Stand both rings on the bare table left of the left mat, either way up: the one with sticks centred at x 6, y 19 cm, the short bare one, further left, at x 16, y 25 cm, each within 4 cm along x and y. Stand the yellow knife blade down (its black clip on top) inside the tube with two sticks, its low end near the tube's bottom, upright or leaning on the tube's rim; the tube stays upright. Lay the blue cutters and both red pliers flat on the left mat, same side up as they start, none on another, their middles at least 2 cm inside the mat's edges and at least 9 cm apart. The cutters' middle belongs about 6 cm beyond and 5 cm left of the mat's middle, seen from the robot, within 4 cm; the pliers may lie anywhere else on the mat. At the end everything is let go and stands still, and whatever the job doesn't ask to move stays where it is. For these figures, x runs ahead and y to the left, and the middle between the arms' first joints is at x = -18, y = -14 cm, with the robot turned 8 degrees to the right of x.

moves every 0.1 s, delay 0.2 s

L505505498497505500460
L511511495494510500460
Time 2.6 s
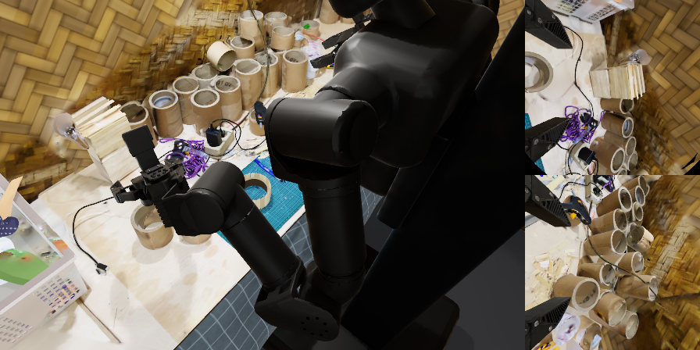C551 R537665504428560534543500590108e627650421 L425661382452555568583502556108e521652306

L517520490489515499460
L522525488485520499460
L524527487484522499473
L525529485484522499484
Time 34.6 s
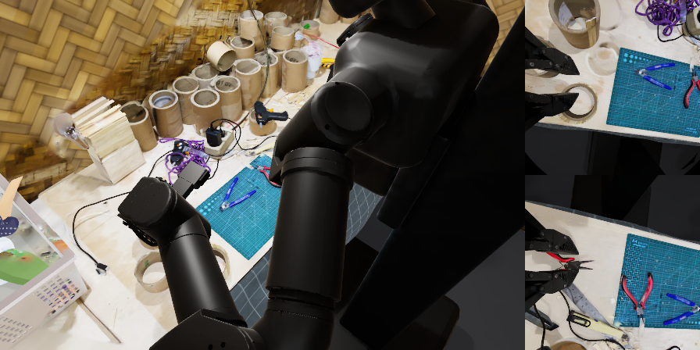C551 R536704437483594472415500553027e616613486 L454690352514597522583500445033e494608270

R468497438499492501490e439548480
R470499438498493500490
R469499440499493500490
R468498442500493501490
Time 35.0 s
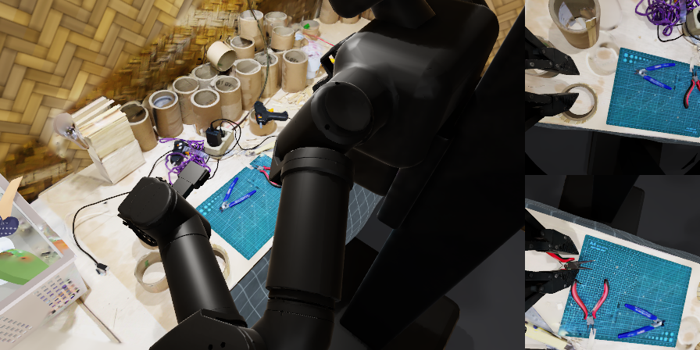C551 R524704416485594470411500545027e596630481 L454690352514597522583500445033e494608270

R468498442499492501490
R469499445499493500490
R470500447500494500490
R480511463500496500490
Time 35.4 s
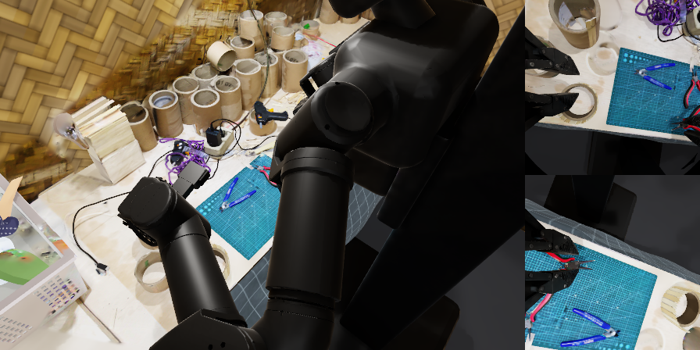C551 R510703391488594468407500536027e570640467 L454690352514597522583500445033e494608270

R490522480
R498524494
R501517496
R500509499500499500520
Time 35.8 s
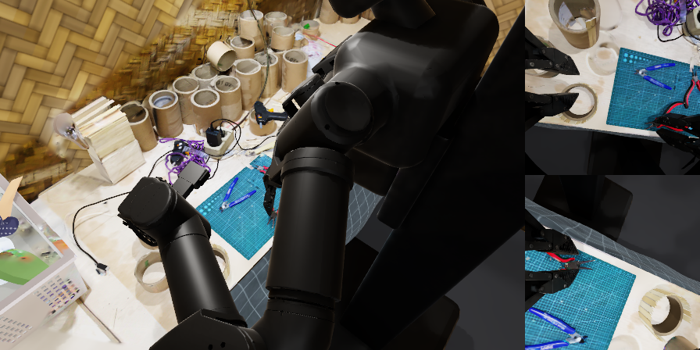C551 R504709381489594468405500533027e561643459 L454690352514597522583500445033e494608270

R500504500500499500520
R500501501500500500517
R501501501501500500507
hold
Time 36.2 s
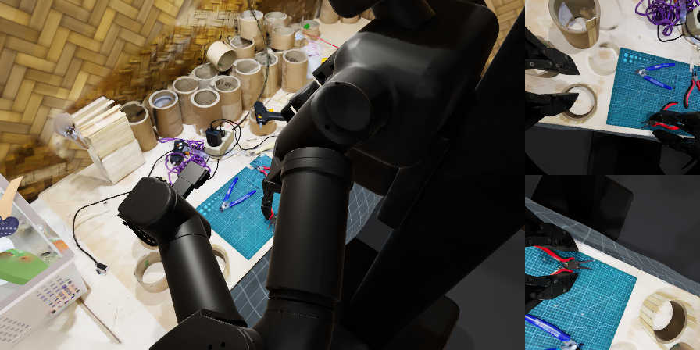C551 R504712380489594467405500532041e561644458 L454690352514597522583500445033e494608270

hold
hold
hold
R500484501 L506501512501502500500
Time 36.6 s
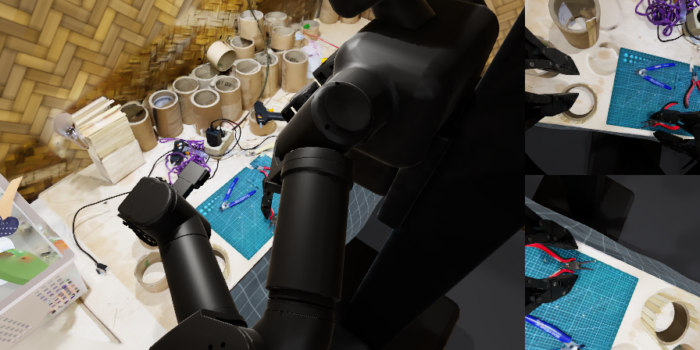C551 R504712380489594468405500532045e561643458 L454690352514597522583500445033e493608271

R500469501 L513501524502503500500
R507462517499502501500 L522502540503506499500
R517463536498505501500 L528503550504507499500
R527478554499508500500 L531502555504508500500
R530489560500510501500 L532502556503508499500
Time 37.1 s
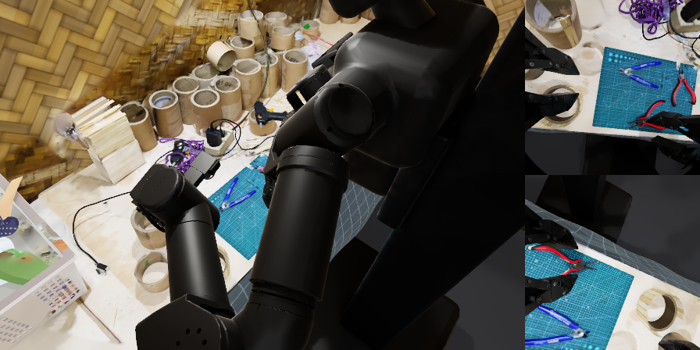C551 R507701385488594467406500533045e562640462 L460691363516596524581501441033e486608274

R534494561500510500500 L530502556503509500500
R533494561500510500500 L529502560504508501500e482553546
R533495562499510500500 L536501568505509500500e491564554
R534495561499509500500e588467511 L539500571506510499500e493558560
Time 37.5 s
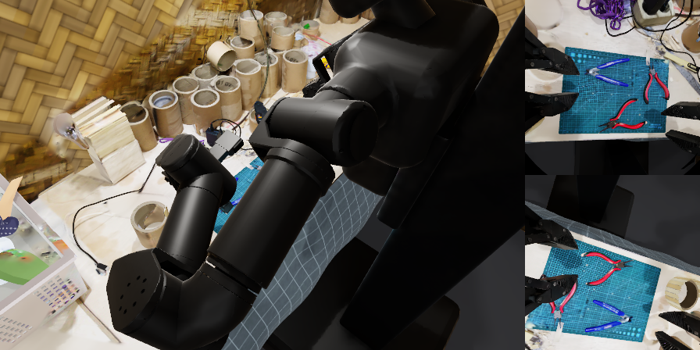C551 R520695412482593468412499547045e591633478 L473693385519595526575503434033e470616290

R535496564500510499500e584458504 L535501565506509499500
R537497562499510499500 L530503558504507499500
R535496564500510500500 L531503557504508499500
R535496568501510499500 L530503556504508500500
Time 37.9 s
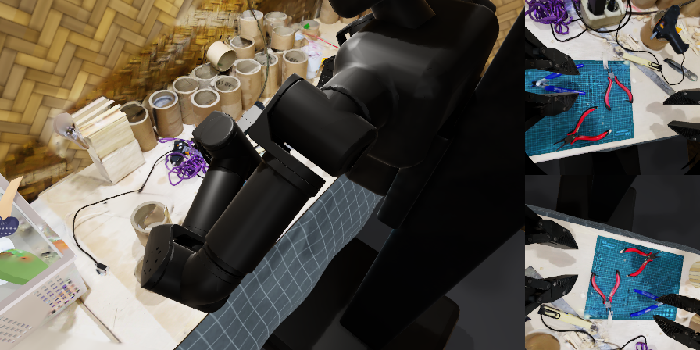C551 R533692435477592468418499557045e620614483 L488694411524592530567507426033e468635312

R535496568501510499500 L530504555503507500500
R536497569501510499500 L530504555503507500500
R537497566501509498500 L529503554504507500500
R536498564501509498500 L527503552504507500500
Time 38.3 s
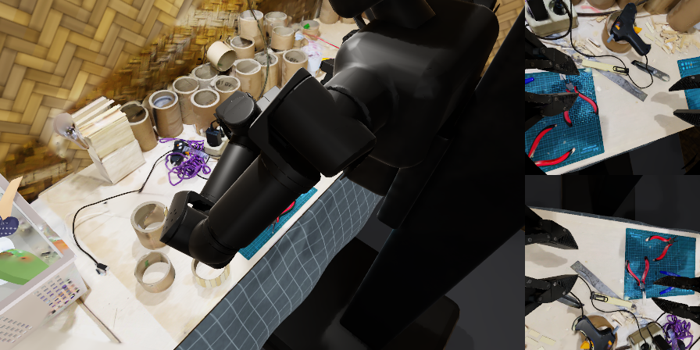C551 R543690457472591469425499567045e634586484 L499695431527591532560510421033e470644331

R527498548500507499500 L519503538502505500500
R520499535500505499500e496480497 L513502526501503500500
R510500516e496489500 L505502512
R506501506 L501501504
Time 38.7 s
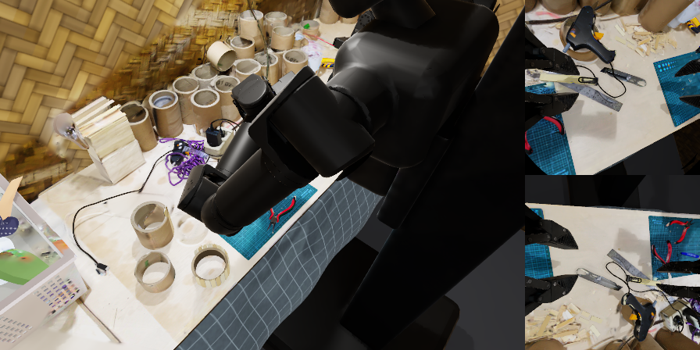C551 R555688479469591472433500574045e634567482 L510696450531589534553514416033e474647348

hold
hold
hold
hold
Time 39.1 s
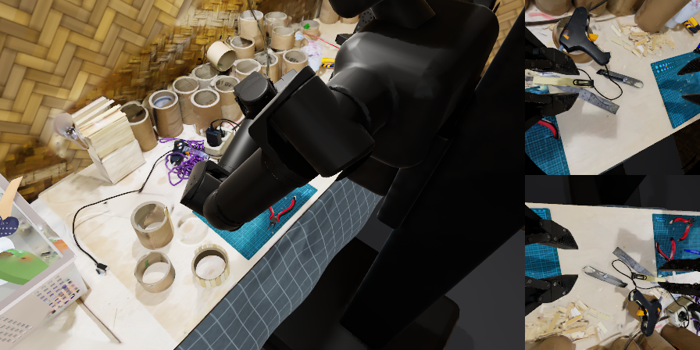C551 R557688481469591473434500575045e633565482 L510696451531589534553514416033e475647351

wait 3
L504513505
L508527510
L512533510499502499500
L512533509
L508525507
L508518504
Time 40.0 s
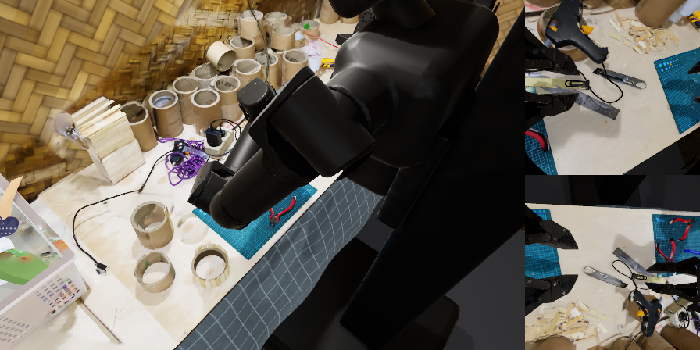C551 R557688481469591473434500575045e633565482 L512706455531589534552514416033e478649353

L505508503500500500467
L504503501500500500467
L501502499500500500476
L501502498499500500483
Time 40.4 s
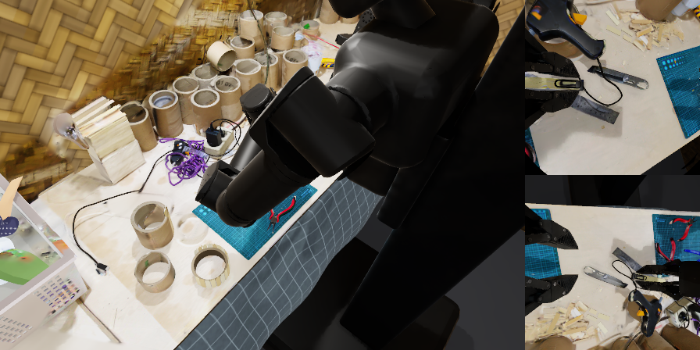C551 R557688481469591473434500575045e633565482 L515711458531589534551514415018e481650354

L501502498499500500483
L500502498499500500483
L498494495
L495486492
L495487497
L498492502
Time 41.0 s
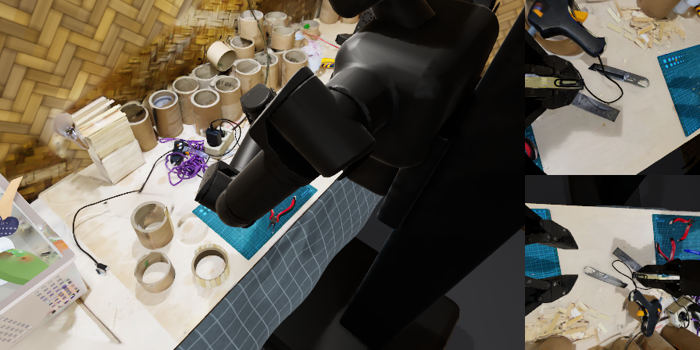C551 R557688481469591473434500575045e633565482 L514710455531589532551513415018e481650354

L499496502
L499497502
L499497502
L499497502
L499497502
L499498501
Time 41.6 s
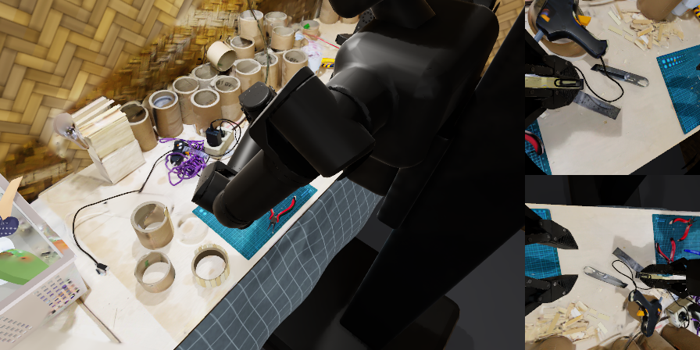C551 R557688481469591473434500575045e633565482 L514709455531589533551513415018e480649353

hold
hold
hold
hold
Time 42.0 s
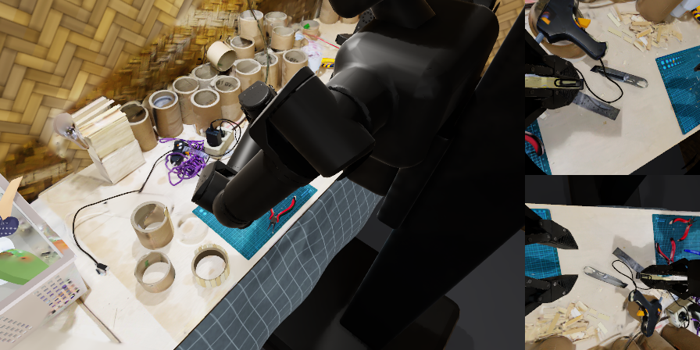C551 R557688481469591473434500575045e633565482 L513708456531589533551514415018e479649353

L502486497
L504471493
L501454486503498498490
L495445478504496496490
L477451469506491491490
L464461463508487487490
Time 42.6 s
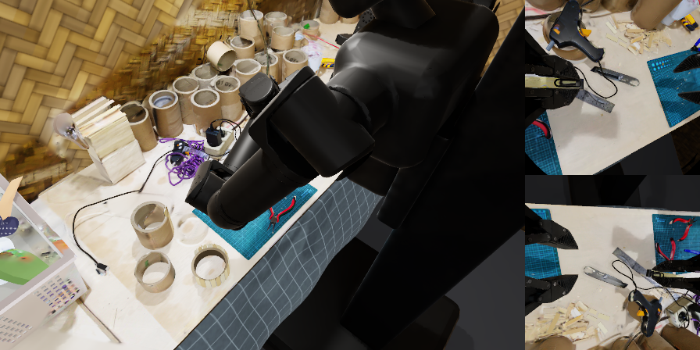C551 R557688481469591473434500575045e633565482 L513692449532588536555513417018e476648346

L454470457508484486490
L455469458509484486490
L453470458509483487490
L451471458510483488490
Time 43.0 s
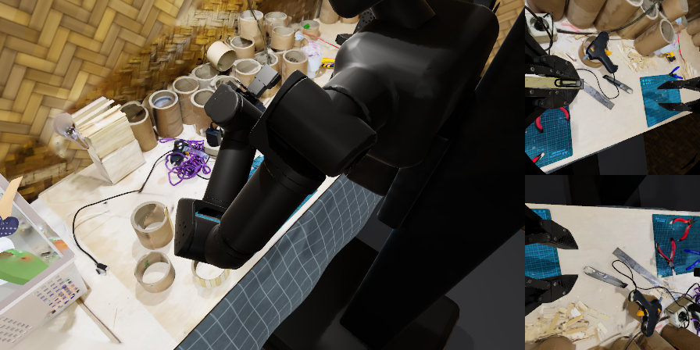C551 R557688481469591473434500575045e633565482 L497676434540575553571510431018e478646322

L448475458511483489490
L445478458512482490490
L443481459513481490490
L441483459514480491490
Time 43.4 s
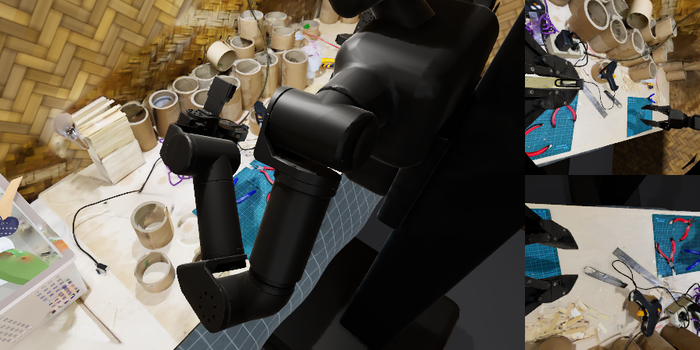C551 R557688481469591473434500575045e633565482 L477664418538557573586507450018e493645302

L440485461516479493490
L440487462517479494490
L439489463518480494490
L438489465519480496490
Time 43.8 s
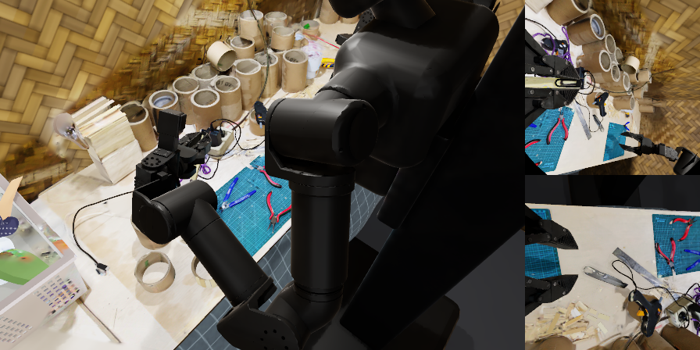C551 R557688481469591473434500575045e633565482 L454656404520534592597506477018e510648299

L438489466519479496490
L440488467518480496490e502507512
L455491475514485497490e496501503
L470496482509490498490
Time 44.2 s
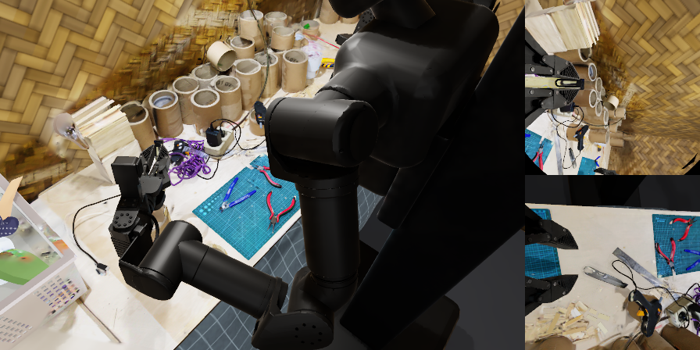C551 R557688481469591473434500575045e633565482 L429650390494507600600502506018e516652304

L486498492504495499490
L494499497
hold
hold
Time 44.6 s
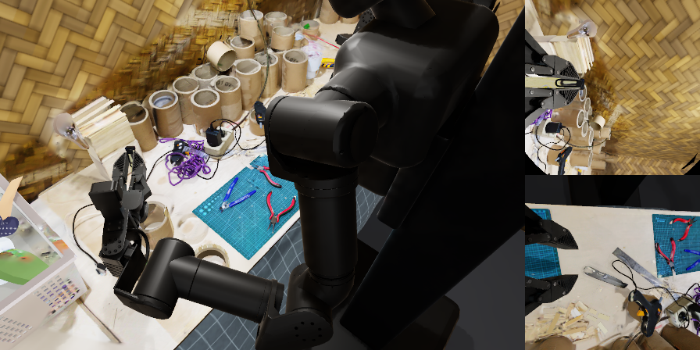C551 R557688481469591473434500575045e633565482 L422649386486500599599500514018e516652306

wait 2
L500513497
L500525494
L502538493
L501542492e496498496
L501545492e492497495
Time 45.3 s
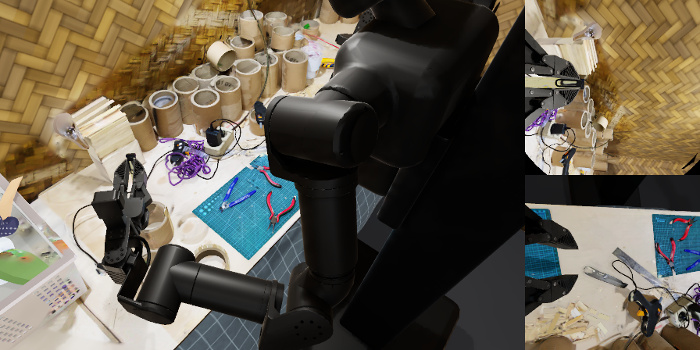C551 R557688481469591473434500575045e633565482 L421657383485500599599501515018e515653306

L502547491
L503538494
L501527496
L501519497e491499498
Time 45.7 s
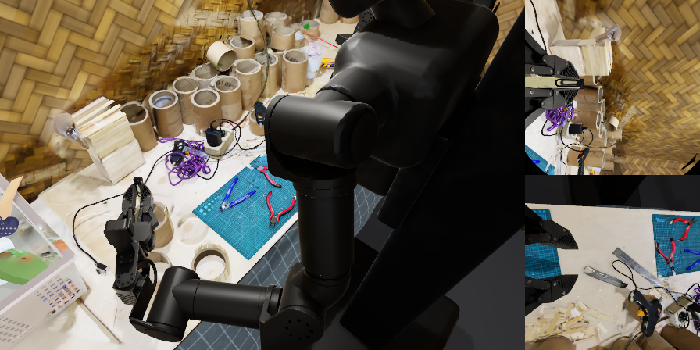C551 R557688481469591473434500575045e633565482 L421674380485500599599500515018e513653307

L501517498e491497495
L502511499499501500523
L502505501500501500523
L501500501500500500520
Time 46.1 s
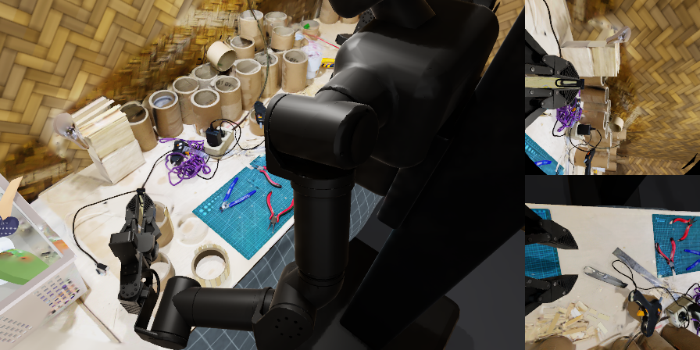C551 R557688481469591473434500575045e633565482 L422681378485500599599500515019e510653307

L501501501500500500508
hold
L502501501
hold
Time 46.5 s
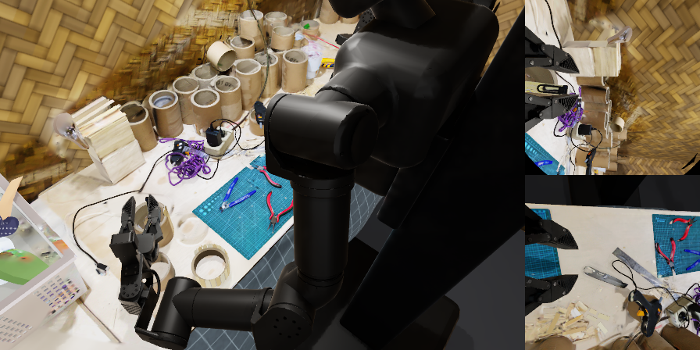C551 R557688481469591473434500575045e633565482 L421681378485500599599500515039e510653307

hold
L502497489
L504493478
L503488469495500499500
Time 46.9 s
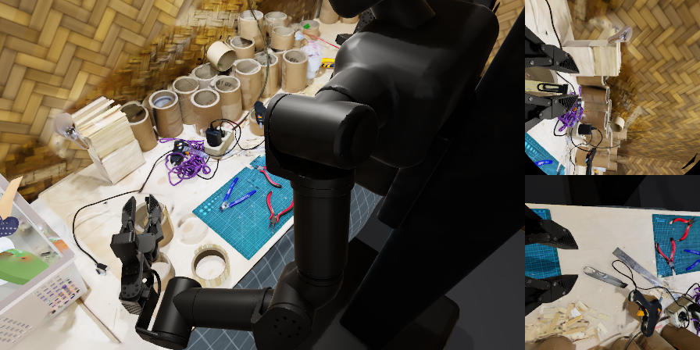C551 R557688481469591473434500575045e633565482 L422680378486500599599500514039e511652305

L504484467491500498500
L504475465484500498500
L505472466479500498500
L505475475482500499500
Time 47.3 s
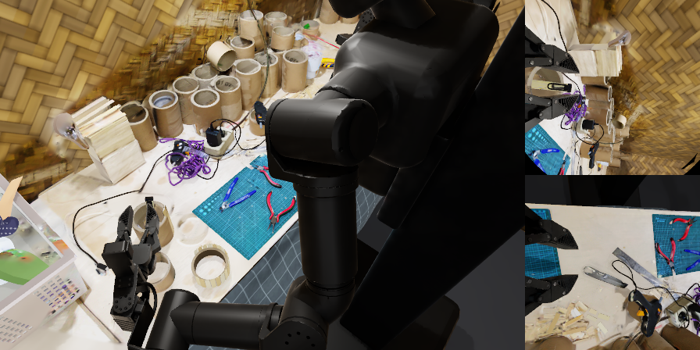C551 R557688481469591473434500575045e633565482 L424674365486512598599498515039e515645295

L504484483488500499500e505473473
L502492491494500499500
L500497496
hold
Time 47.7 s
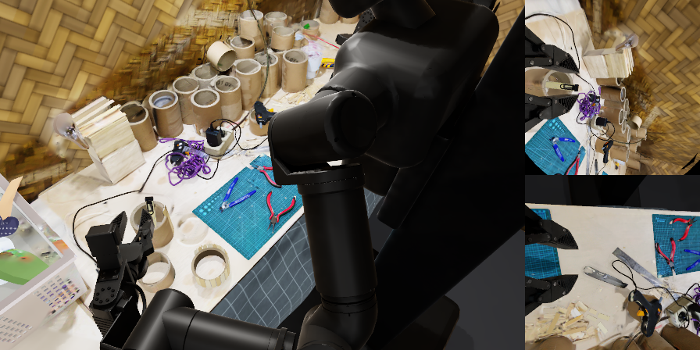C551 R557688481469591473434500575045e633565482 L425667358486530594599500515039e518635283

hold
hold
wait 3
R493500494501494500485
R486500488502488500485
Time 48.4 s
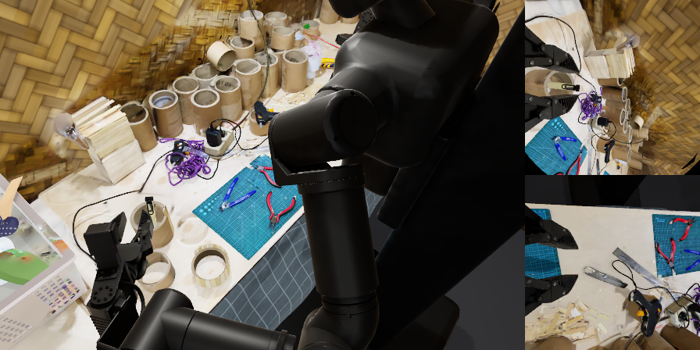C551 R557688481469591473434500575045e633566482 L425667357486531594599500515039e518634282

R474499478501481500489
R468498472502476500500
R462497469502474502500
R462497468501473502500
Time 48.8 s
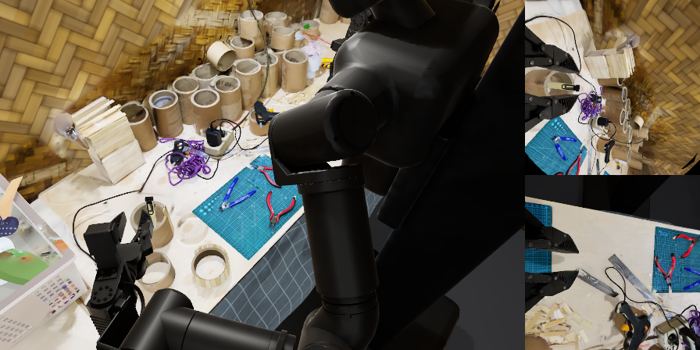C551 R550689474480593469416500555031e633579484 L425667357486531594599500515039e518634282

R460497468501474502500
R458496470501474502500
R457496469501474502500
R458497471502474502500
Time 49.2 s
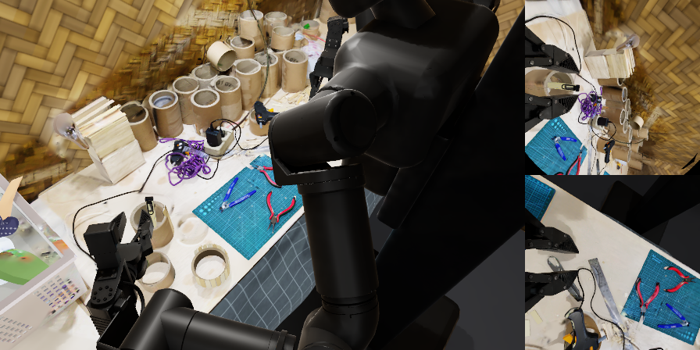C551 R539689463493594466402500521031e629607482 L425667357486531594599500515039e518634282

R456499471502473502500
R454501473503472502500
R449505474504473503500
R446508475505473503500e424505500
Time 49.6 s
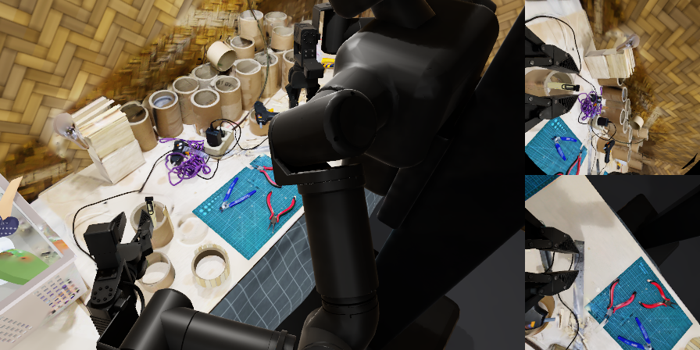C551 R522689449507595470403499477031e604628481 L425666357486531594599500515039e518634282

R444511476506473503500e422495499
R441513480507474504500
R442515482507476504500
R444515483507478504500
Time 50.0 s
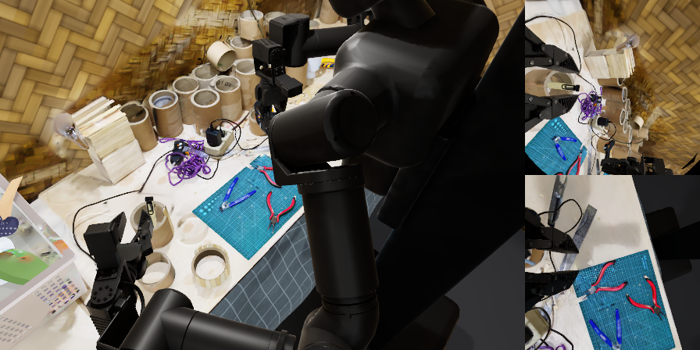C551 R500694440512597481419498442031e575630478 L425666357486531594599500515039e518634282

R458511488505484503500e446477487
R471507492503490502500e462476493
R486503503504495501500
R495500501
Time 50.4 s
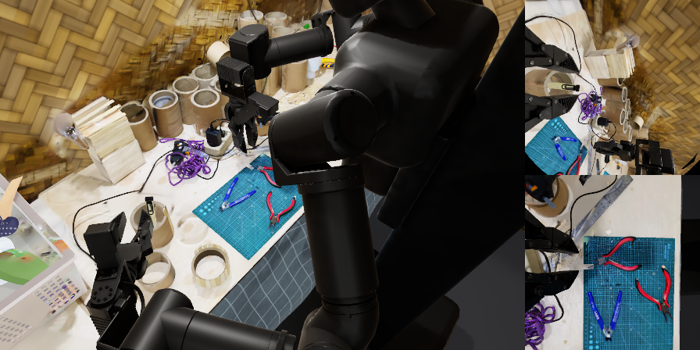C551 R483699434511599489435499424031e554626473 L425666357486531594599500515039e518634282

hold
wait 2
R501515499
R503530497
R506532495500501499500
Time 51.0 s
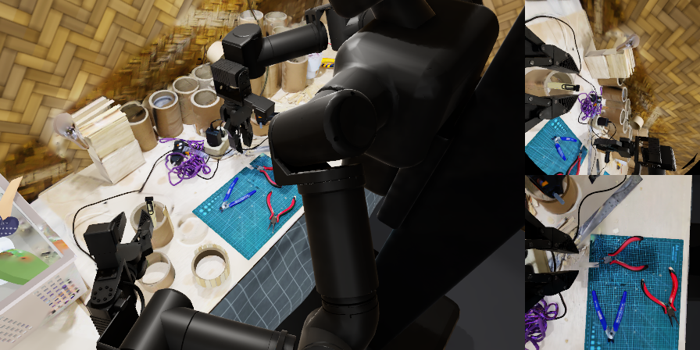C551 R481701435510599491436500423031e551625471 L425666357486531594599500515039e518634282

R505526496
R502519497e497501497
R503515497e497499498
R501507499500500500478
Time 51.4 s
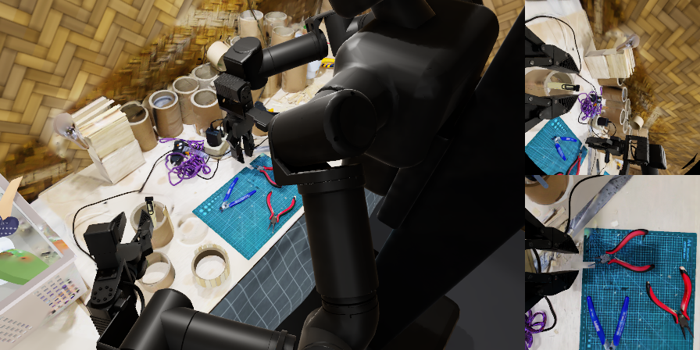C551 R482711433510599491435500424031e551627470 L425666357486531594599500515039e518634282

R500502500500500500478
R500501500500500500484
R500501499500500499494
hold
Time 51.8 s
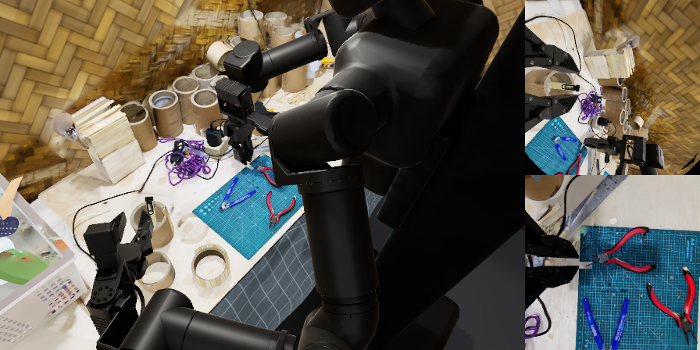C551 R483714433510599491436500424011e550627469 L425666357486531594599500515039e518634282

R501502499
R501501500
R496500505
R490498510
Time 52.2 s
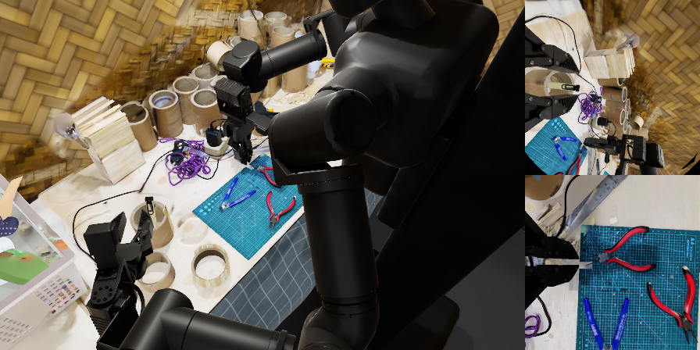C551 R483714433511599491435500424011e549626469 L425666357486531594599500515039e518634282

R492490512
R497482511
R498485506
R497493503
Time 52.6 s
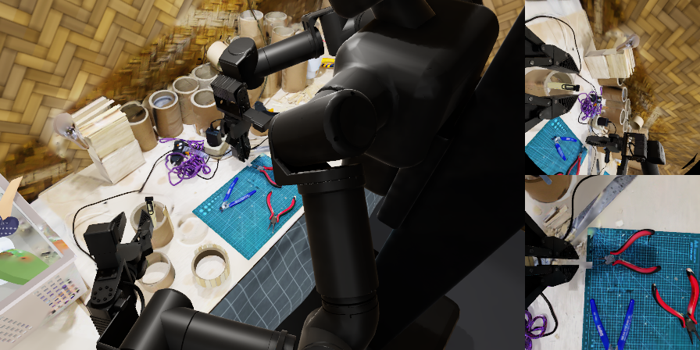C551 R481711436512599491436501423011e548625469 L425666357486531594599500515039e518634282

R499497501
R499498501
R498498501
R498498501
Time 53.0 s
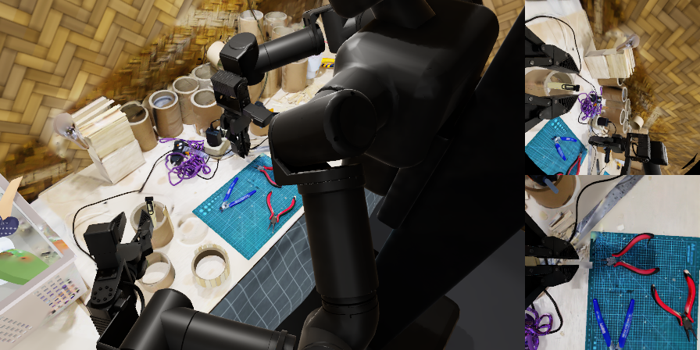C551 R481710437511599491436501423011e548624470 L425666357486531594599500515039e518634282

R499498501
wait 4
R502500500500494501500
R505500501500489501500
R509500503500481500500
R511500502500475499500
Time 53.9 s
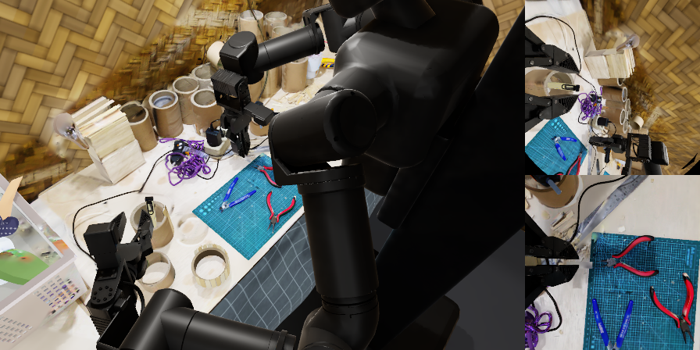C551 R481709437511599492440500420011e547623470 L425666357486531594599500515039e518634282

R511500503501474500500
R512500503501473500500
R513500503500473500500
R512499503500473500500
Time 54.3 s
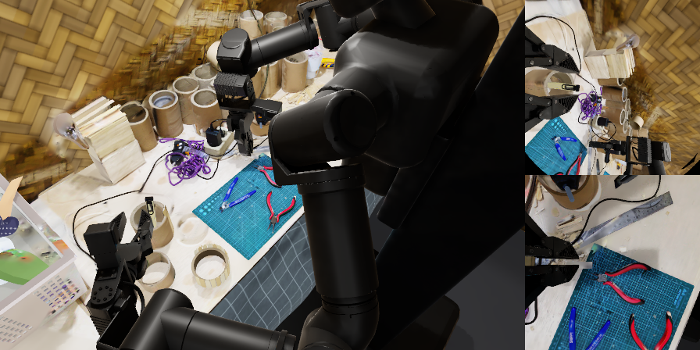C551 R486709437513599496471500404011e543619468 L425666357486531594599500515039e518634282

R512499503501473500500
R512499502501473500500
R512498500500473500500e491487499
R511498499499473499500e493485502
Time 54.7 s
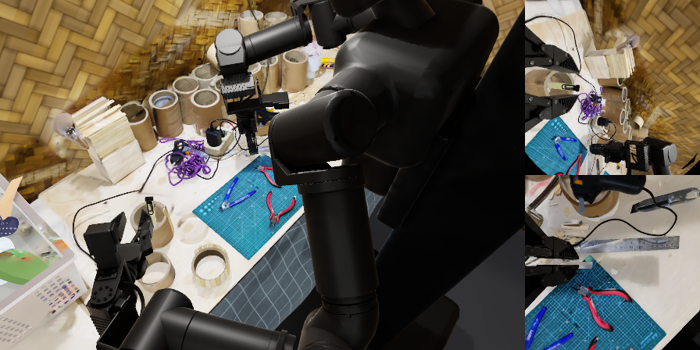C551 R492709439513599503516501401011e538615466 L425666357486531594599500515039e518634282

R509502503501477500500
R507506501501484500500
R506510498500492499500
R504513499e496491500
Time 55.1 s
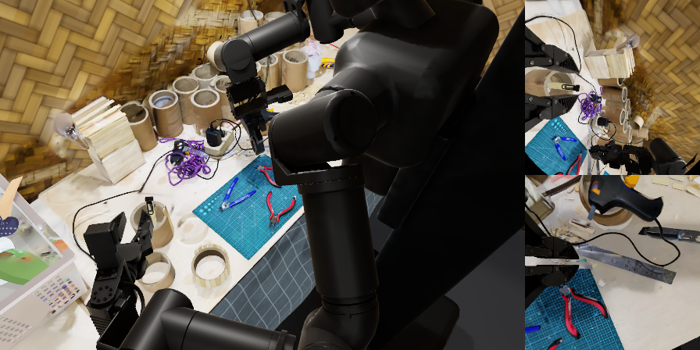C551 R495710439512599506546500411011e536612466 L425666357486531594599500515039e518634282

R502509498500499500515e494486502
R501502505502499500515
R501500504501499500512
R501501501500500500505
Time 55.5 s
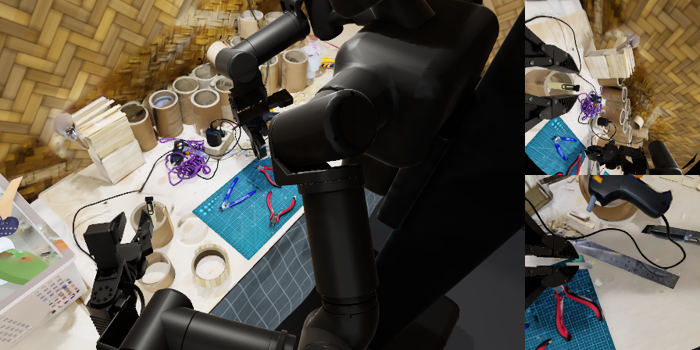C551 R496713439512599506547500412021e535610466 L425666357486531594599500515039e518634282

hold
hold
hold
hold
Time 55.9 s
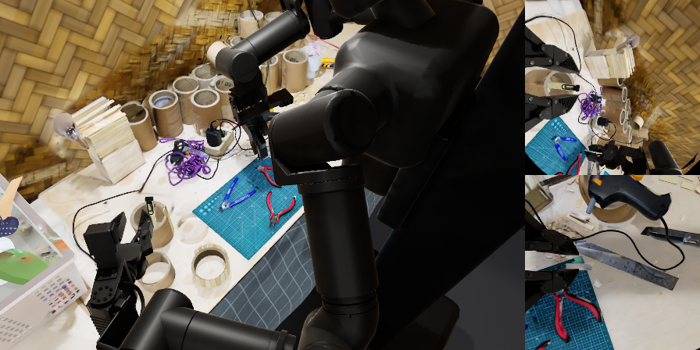C551 R496713439512599506548500412026e536608467 L425666357486531594599500515039e518634282

R501485501
R501469500500501500500
R505451500500512500500
R512443499500522500500e513453531
R512451505501522500500e516453531
R511460510503518500500e517462525
